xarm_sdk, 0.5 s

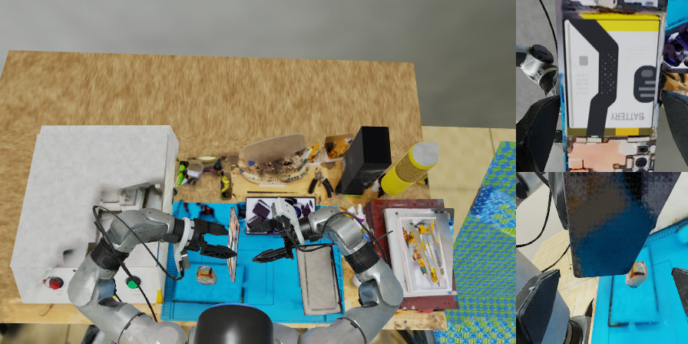R 221 -16 174, -27 94 -22, 80 9 -59, 81. L 221 43 186, -11 -88 -46, 72 25 -65, 73. Camera 78 -22 1034, 34 1 -94, 3 -100 0
right.set_servo_cartesian([220.8, -15.6, 173.7, -110.2, -51.0, 32.1])
right.set_gripper_position(839)
left.set_servo_cartesian([220.9, 42.8, 186.5, -125.3, 37.8, 149.8])
left.set_gripper_position(750)

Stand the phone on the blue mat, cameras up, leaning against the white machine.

right.set_servo_cartesian([216.8, 0.4, 180.6, -103.8, -51.5, 29.5])
right.set_gripper_position(849)
left.set_servo_cartesian([223.9, 48.7, 200.8, -123.7, 42.8, 149.0])
left.set_gripper_position(325)
